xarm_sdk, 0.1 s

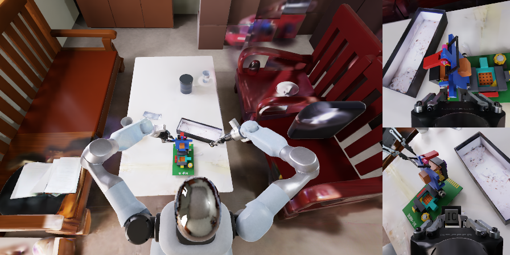R 528 -154 199, 11 60 -79, 67 -63 -39, 25. L 578 116 158, 15 -51 -85, -98 2 -19, 21. Camera -90 32 1383, 53 -3 -85, -3 -100 2
right.set_servo_cartesian([527.8, -153.9, 198.8, -153.7, -28.0, 33.4])
right.set_gripper_position(208)
left.set_servo_cartesian([577.9, 115.6, 158.4, -167.7, -29.7, -97.6])
left.set_gripper_position(170)

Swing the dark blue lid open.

right.set_gripper_position(0)
left.set_servo_cartesian([577.0, 118.4, 153.6, -168.5, -29.5, -97.0])
left.set_gripper_position(164)
